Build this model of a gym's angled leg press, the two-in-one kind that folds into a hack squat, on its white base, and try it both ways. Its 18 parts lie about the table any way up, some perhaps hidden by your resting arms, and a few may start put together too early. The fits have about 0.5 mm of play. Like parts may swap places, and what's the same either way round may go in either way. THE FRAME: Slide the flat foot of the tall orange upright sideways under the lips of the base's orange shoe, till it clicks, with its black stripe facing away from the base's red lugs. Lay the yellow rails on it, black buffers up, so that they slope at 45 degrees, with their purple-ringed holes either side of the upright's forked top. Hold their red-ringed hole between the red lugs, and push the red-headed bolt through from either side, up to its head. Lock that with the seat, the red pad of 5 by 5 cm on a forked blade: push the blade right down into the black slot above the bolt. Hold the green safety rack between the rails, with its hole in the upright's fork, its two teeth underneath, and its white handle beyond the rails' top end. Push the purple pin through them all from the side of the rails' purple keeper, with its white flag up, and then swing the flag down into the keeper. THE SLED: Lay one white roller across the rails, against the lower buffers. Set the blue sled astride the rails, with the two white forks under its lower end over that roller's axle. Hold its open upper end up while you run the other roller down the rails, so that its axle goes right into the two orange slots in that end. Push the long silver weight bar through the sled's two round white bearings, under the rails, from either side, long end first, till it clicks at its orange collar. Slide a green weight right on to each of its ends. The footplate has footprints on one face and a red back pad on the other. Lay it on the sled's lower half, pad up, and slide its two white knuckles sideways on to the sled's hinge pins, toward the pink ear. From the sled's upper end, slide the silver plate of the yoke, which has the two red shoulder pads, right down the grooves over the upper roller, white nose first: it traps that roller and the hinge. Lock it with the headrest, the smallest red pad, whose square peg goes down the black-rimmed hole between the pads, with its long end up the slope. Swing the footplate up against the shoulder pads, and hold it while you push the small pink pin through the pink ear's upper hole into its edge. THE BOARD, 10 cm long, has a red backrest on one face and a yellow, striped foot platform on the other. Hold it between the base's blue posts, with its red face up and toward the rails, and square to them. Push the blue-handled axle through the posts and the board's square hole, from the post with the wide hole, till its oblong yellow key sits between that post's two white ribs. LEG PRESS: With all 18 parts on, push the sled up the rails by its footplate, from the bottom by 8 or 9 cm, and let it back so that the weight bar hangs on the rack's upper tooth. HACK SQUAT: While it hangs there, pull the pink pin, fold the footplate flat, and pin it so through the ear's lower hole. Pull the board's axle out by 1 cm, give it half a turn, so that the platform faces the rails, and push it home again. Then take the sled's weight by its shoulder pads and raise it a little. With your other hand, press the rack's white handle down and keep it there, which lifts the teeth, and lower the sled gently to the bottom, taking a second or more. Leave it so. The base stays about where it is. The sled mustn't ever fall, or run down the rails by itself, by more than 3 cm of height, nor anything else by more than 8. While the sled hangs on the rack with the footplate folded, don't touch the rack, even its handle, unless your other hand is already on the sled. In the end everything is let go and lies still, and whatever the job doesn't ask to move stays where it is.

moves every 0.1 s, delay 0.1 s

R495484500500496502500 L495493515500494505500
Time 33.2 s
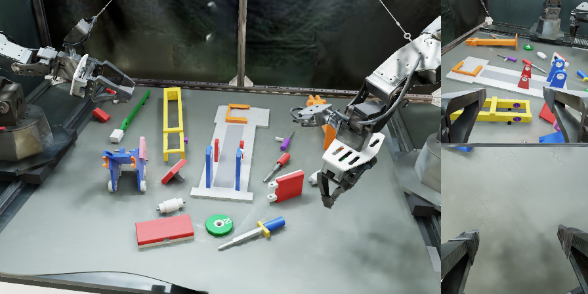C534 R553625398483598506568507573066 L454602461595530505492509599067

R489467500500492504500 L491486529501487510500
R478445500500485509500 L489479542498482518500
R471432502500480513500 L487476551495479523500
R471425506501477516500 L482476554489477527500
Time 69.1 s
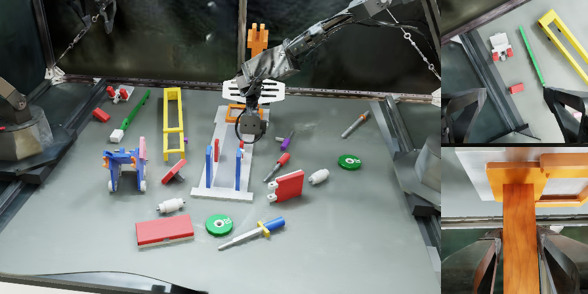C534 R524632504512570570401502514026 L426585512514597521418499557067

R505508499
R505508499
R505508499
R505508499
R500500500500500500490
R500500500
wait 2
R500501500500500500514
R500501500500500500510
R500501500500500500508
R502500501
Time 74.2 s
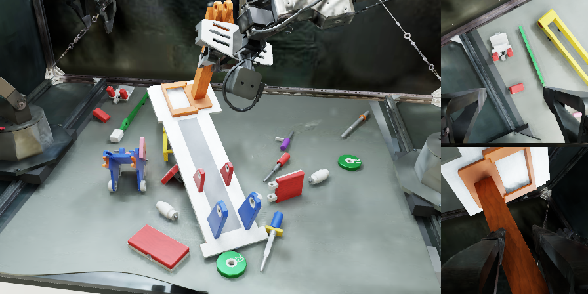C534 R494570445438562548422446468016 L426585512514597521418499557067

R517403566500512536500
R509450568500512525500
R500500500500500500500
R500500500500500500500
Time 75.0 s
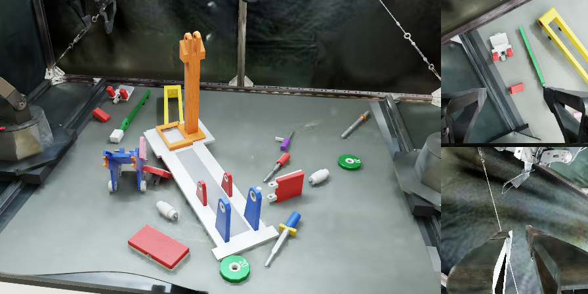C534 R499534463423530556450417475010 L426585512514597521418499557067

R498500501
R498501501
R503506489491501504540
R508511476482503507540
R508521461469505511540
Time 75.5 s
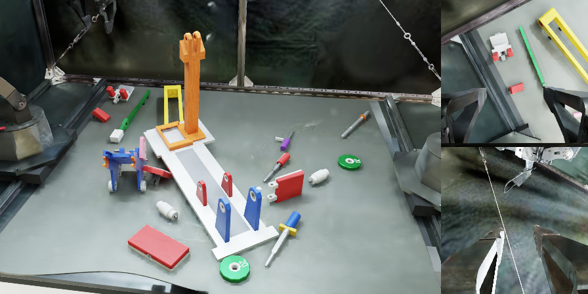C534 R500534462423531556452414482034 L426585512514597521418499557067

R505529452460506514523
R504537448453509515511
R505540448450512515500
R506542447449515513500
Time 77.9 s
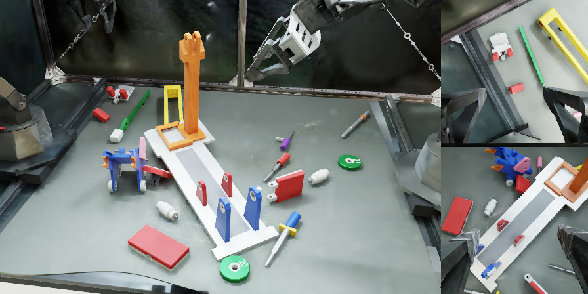C534 R513569414427565522528499596066 L426585512514597521418499557067

hold
hold
hold
R500486513502498505478
R501473526505496509478
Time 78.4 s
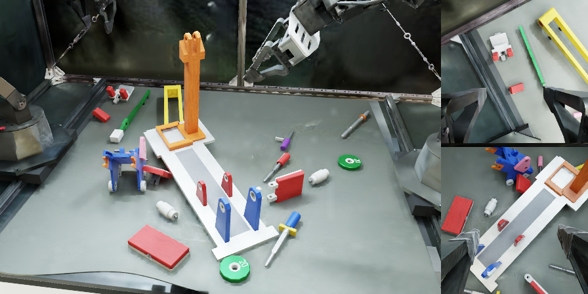C534 R512569413427564522527499596062 L426585512514597521418499557067

R496462549511496516488
R490459563515498521500
R482466570519497522500
R478473570521495522500
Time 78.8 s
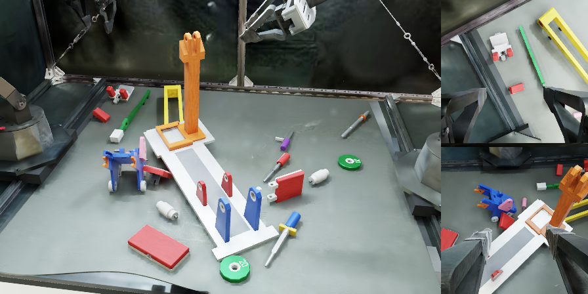C534 R509556429414545524523491597045 L426585512514597521418499557067

R477491563520491517500
R479508555519488512500
R485518541513489508500
R493527526505489501500
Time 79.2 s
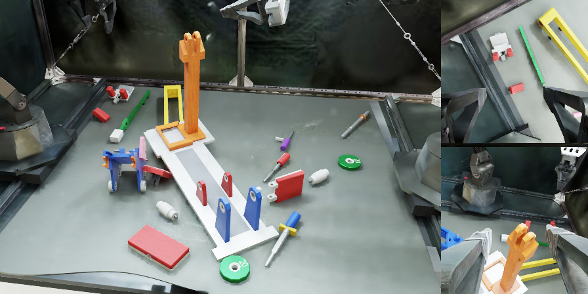C534 R501553450405520522515471594045 L426585512514597521418499557067

R496540522504484497500
R502562521503477491500
R510577527500476488500
R517579524493476487500 L512487502501508501467
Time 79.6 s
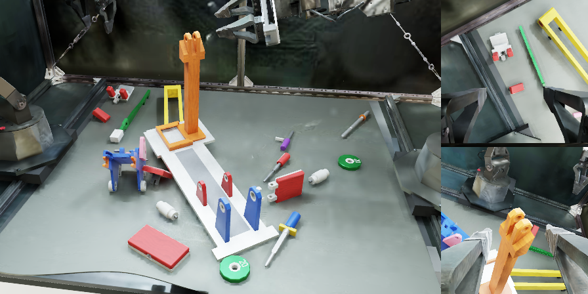C534 R499567458403522502494466594045 L426585512514597521418499557067

R519578520488477488500 L525476503503516502467
R511573523487480493500 L548472500505528503480
R500566528488483498500 L565474497507536503500
R488559527490488502500 L574480490508540503500
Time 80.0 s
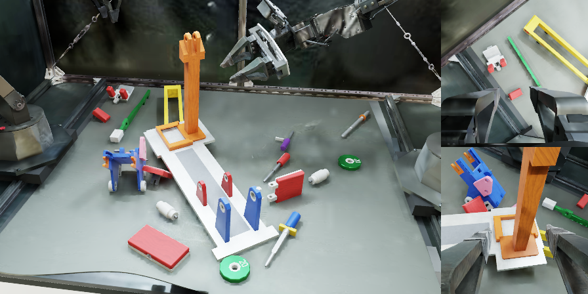C534 R503596464410533471464481591045 L437578512516596522433495574035

R481555525492491504500 L576484484509540503500
R475540514494495505500 L575487476509539502500
R473526505496498504500 L574490471509538501500
R481508502499501504500 L570493464508536500500
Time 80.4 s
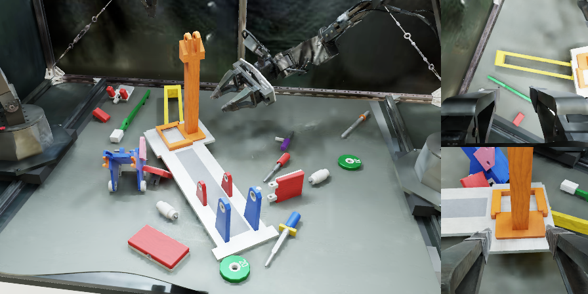C534 R497617471414529458453490588045 L464573505523595521477484596034

R489497499500501503500 L567496459508534500500
R495493502 L562498451507532500500
R496492504 L559500445506531499500
R497493504 L553503440504530499500
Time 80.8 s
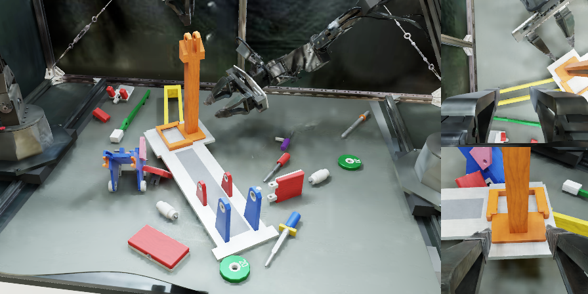C534 R494619470414527457453490588045 L487574490530594517520476595034

R497493504 L548504437503528499500
R497493504 L540508433502526500500
R498493503 L535510429501525500500
R498493503 L528514426499523501500
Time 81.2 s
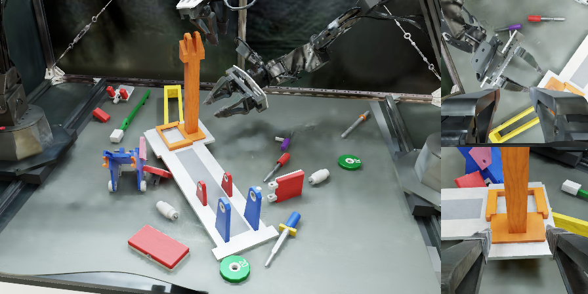C534 R494619470414527457453490588045 L503578467533594510551473582034

R498493503 L522516425498521501500
R498493503 L513520424496519502500
R498493503 L507522424495517503500
R498494503 L500524425494514505500
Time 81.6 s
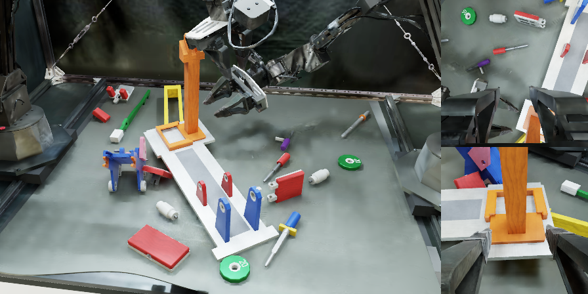C534 R494619470414527458454490588045 L510586440530595499571478566034

R499494502 L495526426493513506500
R499495502 L489529428493512507500
R499496501 L486530429493511507500
R499495501 L483531433494510507500
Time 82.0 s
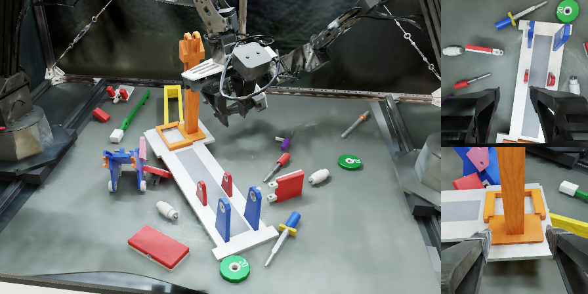C534 R494619471413526458454490588045 L507599415520597489583489555034

R499495501 L481532436494509506500
R499496501 L485529452495506504500
R499496501 L489527466496504503500
R499495501 L494515483498501502500
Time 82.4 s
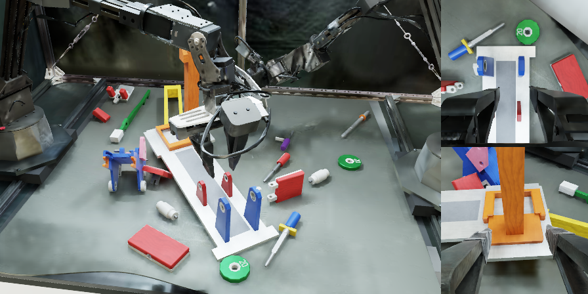C534 R494619471413526458454490588045 L501611395511598482589498546034

R499495501 L497505494
R499495501 L498498498
R499496501 L498495498
R499496501 L498495498
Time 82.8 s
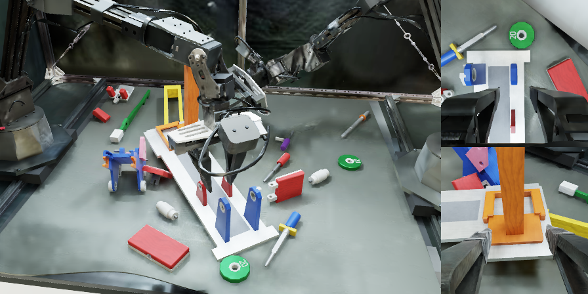C534 R494619471413526458454490588045 L501615393509598482589500546034

R499496501 L498495498
R500496501 L498495498
R500496501 L498495498
R500496501 L498495498
R500497500 L499495499
R500497500 L500494499
R500498500 L500495500
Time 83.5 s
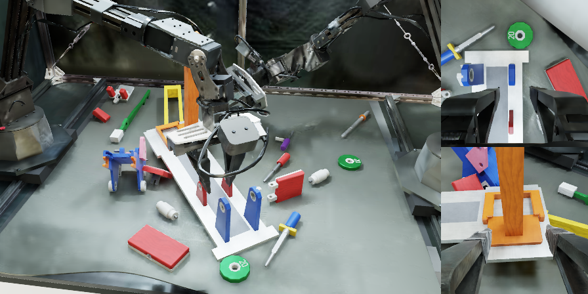C534 R494618471413526458454489588045 L500616392509598482589501546034

L501495501
L501495501
L501495501
L501495501
L501495501
L501495501
L500496501
L500498501
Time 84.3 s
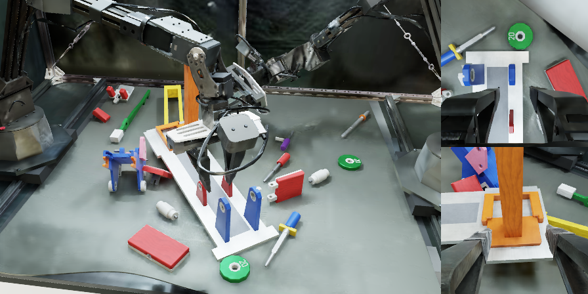C534 R494618471413526458454489588045 L500615392509598481589500546034

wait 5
R499501499 L500502499
R497501498 L500503499
R495502497 L501504499
R494502496 L501505499
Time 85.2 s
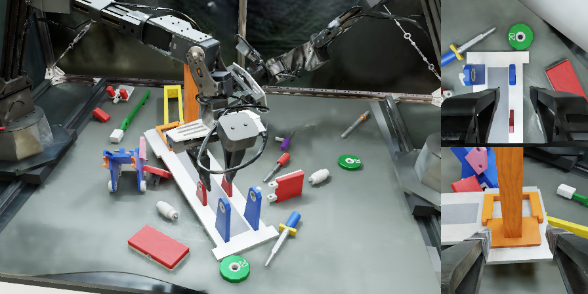C534 R493618471413526458455489588045 L500614392510598481589500546034

R494502497 L500507499
R494503498 L500508499
R495503499 L500508499
R494504498 L500510499
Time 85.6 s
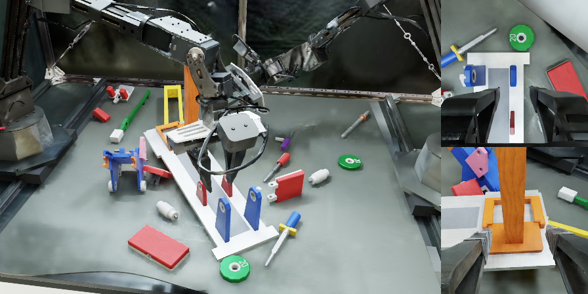C534 R492617469413526458454488588045 L501615392511598481589499546034

R494506498 L499511499
R494507497 L499512498
R494507497 L500513498
R493506498 L499513498
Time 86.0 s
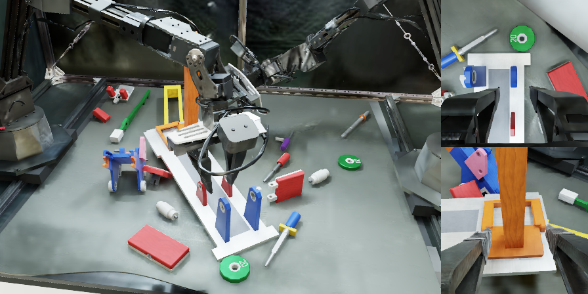C534 R490617469413526458455488588045 L501615392511597480589499546034

R494506498 L499515498
R495506497 L498515498
R494505498 L499514497
R494506498 L499514497
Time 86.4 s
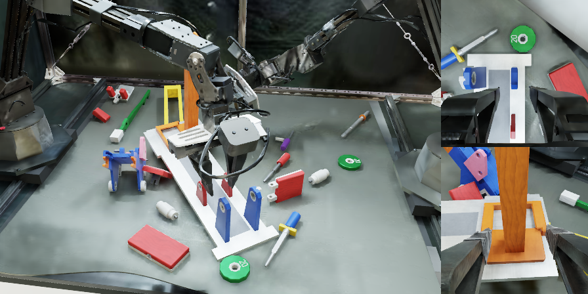C534 R489618468413526458455488588045 L501616392512597480589499546034

R494506497 L498515497
R494506497 L498514497
R493506497 L498515497
R493506497 L498515497
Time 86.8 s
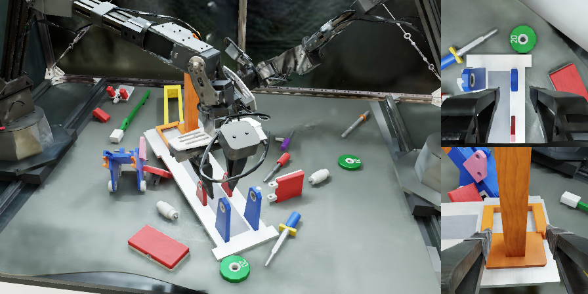C534 R487618467413526458455488588045 L502618391512597480589499546034

R494506497 L498514497
R495506497 L498514498
R494505498 L499514497
R494505498 L498515497
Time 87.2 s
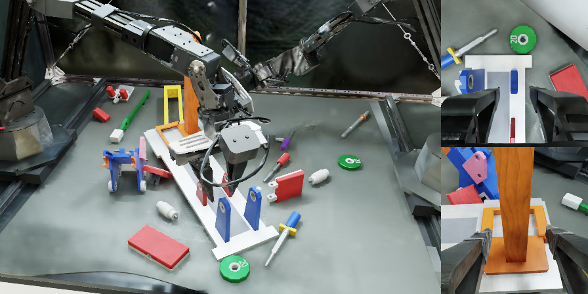C534 R485619466413526458454488588045 L502619391512597480589499546034

R494507497 L498515497
R494506498 L498515497
R493506497 L498515498
R495506499 L498513498
